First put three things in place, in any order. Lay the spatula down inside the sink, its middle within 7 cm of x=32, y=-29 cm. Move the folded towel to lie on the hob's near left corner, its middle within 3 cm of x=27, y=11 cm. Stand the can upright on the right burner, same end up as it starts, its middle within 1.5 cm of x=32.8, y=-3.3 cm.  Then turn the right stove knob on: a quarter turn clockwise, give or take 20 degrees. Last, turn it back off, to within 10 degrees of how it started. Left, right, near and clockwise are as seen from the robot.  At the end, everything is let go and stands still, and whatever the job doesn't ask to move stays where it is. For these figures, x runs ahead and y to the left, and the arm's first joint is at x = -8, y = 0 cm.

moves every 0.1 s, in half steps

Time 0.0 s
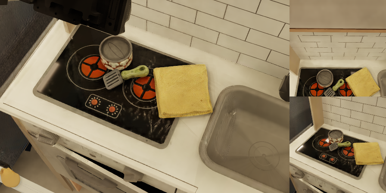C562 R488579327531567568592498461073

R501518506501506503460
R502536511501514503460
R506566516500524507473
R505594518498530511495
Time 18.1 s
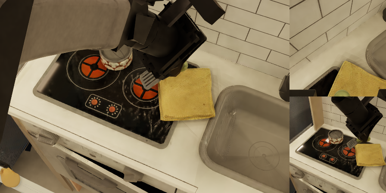C562 R514636340555578529548499412018

R503502502
R503502502
R503502502
hold
hold
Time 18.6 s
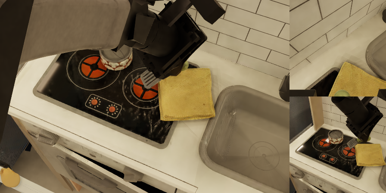C562 R514636341555578530548499412018

hold
hold
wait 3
R520502484496490499490
R540500471491482499490
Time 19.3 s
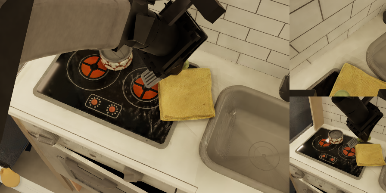C562 R515635341555578530549499413018

R549500465487468498490
R549502461483458496490
R538502470482448498490
R529500478481442497490
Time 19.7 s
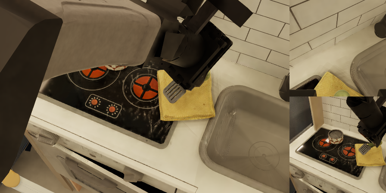C562 R524635334552579532561492421018

R527500477479440499490
R531500477481440497490
R536500473479440499490
R534506470477440499490
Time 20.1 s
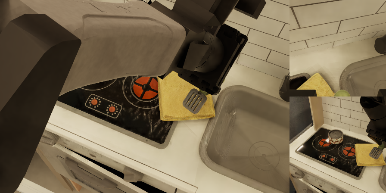C562 R532633331546580538578484439018

R529512466476438501490
R526520464473438501490
R520526463472438503490
R518528464471440505490
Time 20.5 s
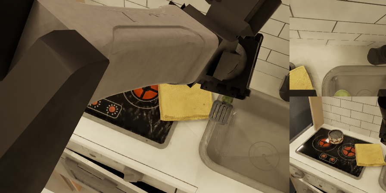C562 R539633327539583540590476463018

R521528464475444505490
R524530463478450505490
R531550460484464506490
R535568461488478507490
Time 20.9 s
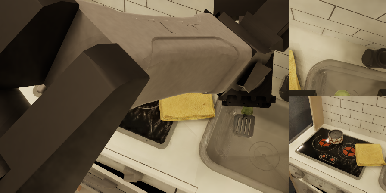C562 R546636322533586540594472482018

R520564473493486507490
R513572487497490505490
R515574503501490503490
R518588509503492502490
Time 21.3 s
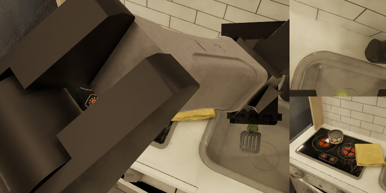C562 R550646319530587538595473485018

R518602505502494504490
R517588504502494504490
R518568505504496501490
R516542508506496499490
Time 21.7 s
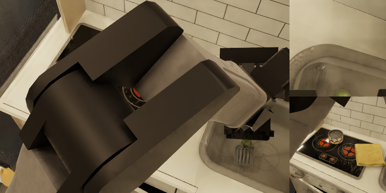C562 R550659319527589536596476486018

R515526510507496497490
R509516508504496498490
R505514503
R502514501502496501516
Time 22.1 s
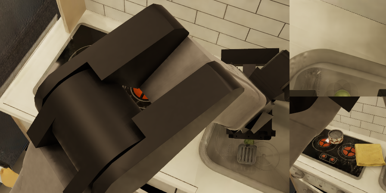C562 R552661320530587538595474486019

R498514499501496503516
R497516498499496504514
R497516498499496504500
R495514497
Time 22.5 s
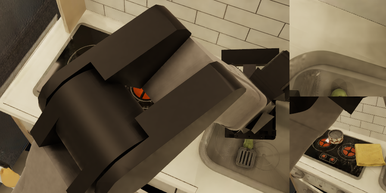C562 R553662320529587539596474487034

R495510497
R495504497
R497502498
R491480496
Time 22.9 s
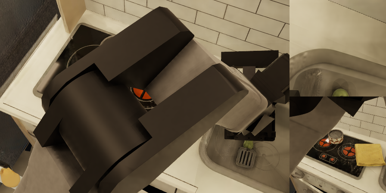C562 R552663320528588539596475487034

R484458495
R477426492
R472392491
R465370499502500501526
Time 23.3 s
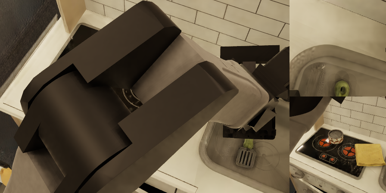C562 R551655319527588539596476488040

R456370505503500502526
R431412515505502510514
R408448528507504519500
R396478535508504524500
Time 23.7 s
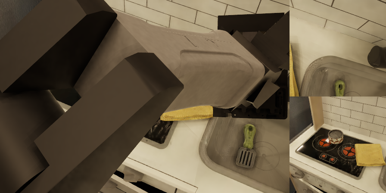C562 R545641322526587543596477487059

R387488534510504528500
R396484532511506526500
R408474531514508523500
R433470526512508515500
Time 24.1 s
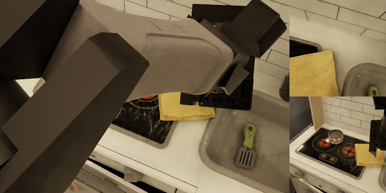C562 R531641327516587546598490485059

R443472522511506512500
R448476518508506510500
R449480517508504510500
R453478517507504507500
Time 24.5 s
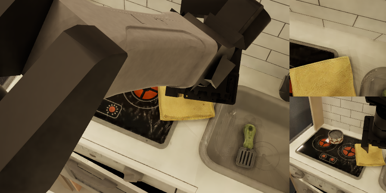C562 R525640330512587548599496484059

R460478514508502505500
R468476513508502503500
R472476513508502503500
R474476514509502501500
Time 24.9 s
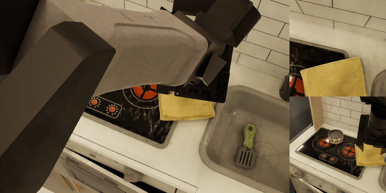C562 R521640331509587549599499483059

R473476516509502501500
R474476514507502500500
R482476512506502499500
R486478510506502499500
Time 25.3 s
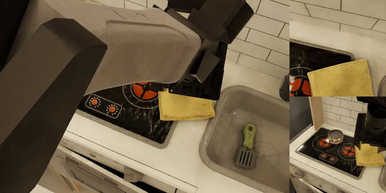C562 R519640332508586550599500483059

R491478506506502499500
R491478506506502499500
R491478506506502499500
R491478506505502496500
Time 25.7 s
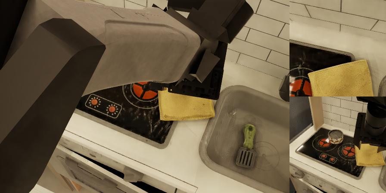C562 R519640332508586550599501483059

R492480505
R495488504
hold
R502504497
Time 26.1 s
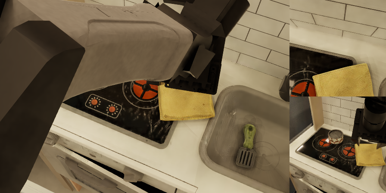C562 R518636334509585552599500483059

R501506496
R501506496
R502504497
hold
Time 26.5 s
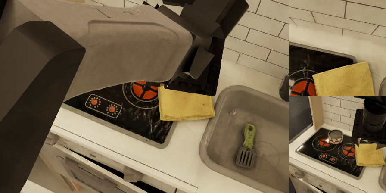C562 R517637333510585552598500482059

hold
R502520511
R503538525502502501500
R501552524
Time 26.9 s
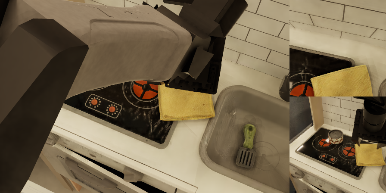C562 R518637334511584553598499482059

R498564518
R500554507498500503500
R499546502
R493532500
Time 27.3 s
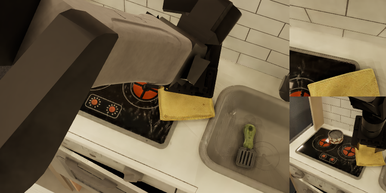C562 R518644336510584553598499482059

R486526496
R468520491498510503500
R449518483496518502500
R428516475495526504500
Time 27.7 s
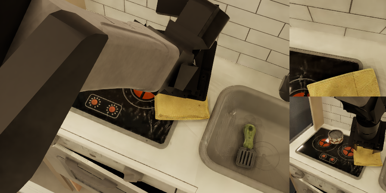C562 R514645336515583554597498477059

R415516469493532507500
R416516464495536508500
R420516462495538508500
R421516463495540508500
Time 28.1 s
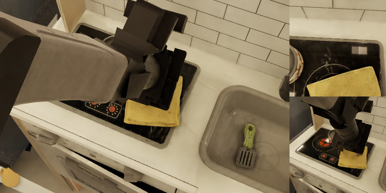C562 R501645333522583552593498464059

R421516463493542507500
R419516467493542507500
R418516468493544507500
R420518477493534507500
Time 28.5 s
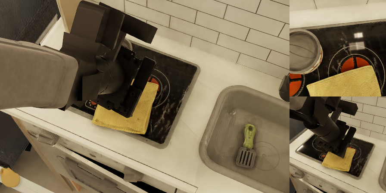C562 R488645331530582548586499449059

R420516484493524507500
R422518492490516508500
R421518496490512508500
R421518501490508508500
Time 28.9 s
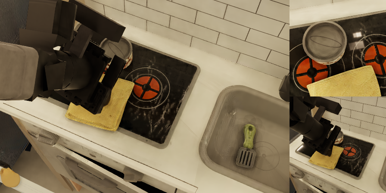C562 R476645334533582548583500444059

R421518508487506508500
R424518518487506508500
R428518522488506507500
R444518516490506505500
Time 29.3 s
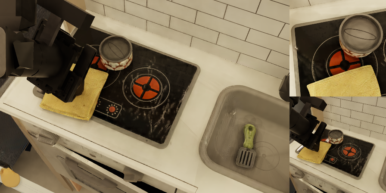C562 R465645338531582547583501444059

R457518508488506504500
R473518501488506504500
R479518499489504502500
R485512493489502502500
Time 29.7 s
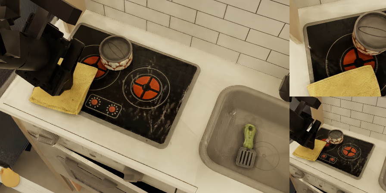C562 R460645341532583546582501443059

R490506489489500502500
R493484488489500502500
R496464488489500502500
R516446501494492501514
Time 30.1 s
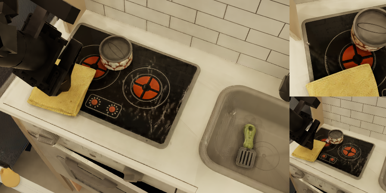C562 R459643340532585543582499442063

R538432518500482500514
R559450534503472499507
R578474538504464498500
R573494535504460498500
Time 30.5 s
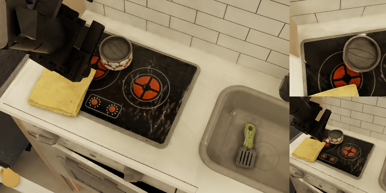C562 R469636344529583548586500449074

R546502532504464498500
R533506533503468499500
R530508531503472499500
R533506531503476499500
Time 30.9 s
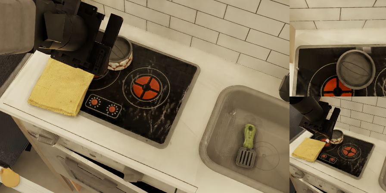C562 R476637346523582552591499460074

R536504528503482499500
R530502527503484499500
R522502524502486501500
R519504522502488501500
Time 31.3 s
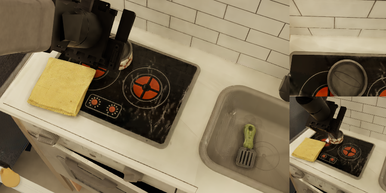C562 R481637348522582554593499464074

R519504519502490501500
R520506518502490501500
R520506518502490501500
R515504517502492501500
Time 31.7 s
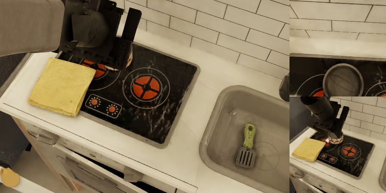C562 R483637349521581554594499466074

R511504517502494501500
R506502516502494501500
R505502515
R506504513
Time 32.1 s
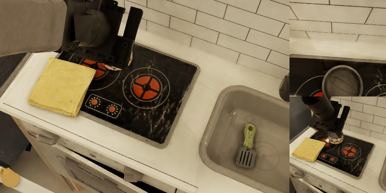C562 R484637349520581555594499467074

R506504513
R506504509
R502502504
hold
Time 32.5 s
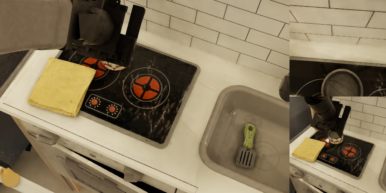C562 R484638351519581556595500469074

hold
hold
R503510509
R509520520
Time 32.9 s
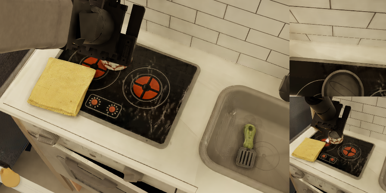C562 R484638352518581556595500469074

R511528524
R510528521
R508522517
R506510513
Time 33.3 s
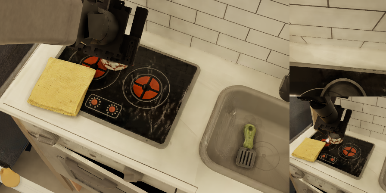C562 R485643354518582555595500469074

R506506513
R505506510
R505512510
R505516508
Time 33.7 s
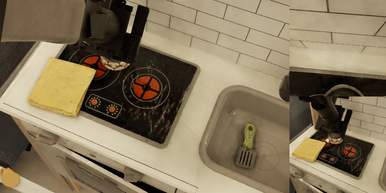C562 R486645356518581556595500469074

R505518508
R506510506
R504504505
hold
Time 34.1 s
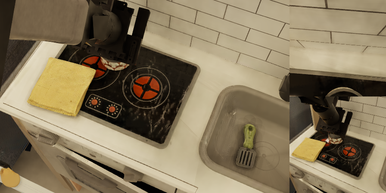C562 R486647357518581555595500469074

hold
hold
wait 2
R501502498500500500492
R501502498500500500492
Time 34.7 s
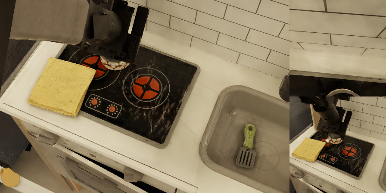C562 R487646358518581556595500469066

R501502498500500500483
R499502497498500499483
R499502497497500501483
R499502497497500501483
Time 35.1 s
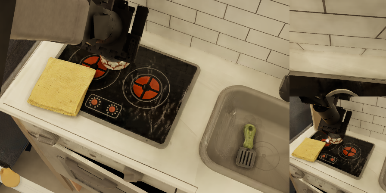C562 R487646358518581556595500469060

R499502497497500501492
R498502496497500501492
R500480493497500501492
R499458490
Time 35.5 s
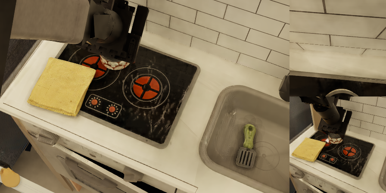C562 R487646357518581555595500469060

R519452471
R539446454
R542448458
R545466446
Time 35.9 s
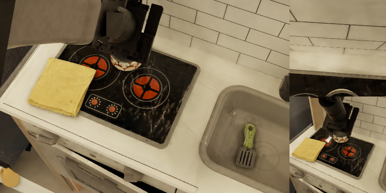C562 R493641354520581555594500467060

R535484439500494500490
R531494434499492502490
R527490448502494501490
R520492465506494499490
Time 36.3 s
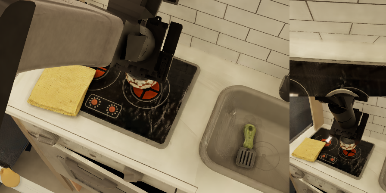C562 R501641344519583553594500467060

R511496479507494497490
R510500485507494497490
R507494493507496497490
R506496499509498497490
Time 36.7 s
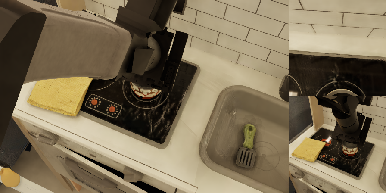C562 R502643341518583553595500468060

R499500502507498497490
R496508499
R496510499
R497516498
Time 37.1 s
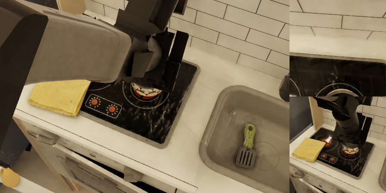C562 R503643341519581555595499468060

R494522494
R494520494
R494514494
R495506497
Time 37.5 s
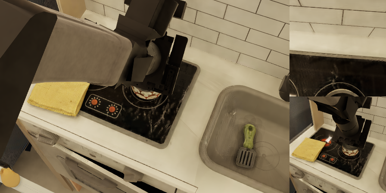C562 R503646341519581555595499468060

R495504497
R493504496
R493504496
R495504497
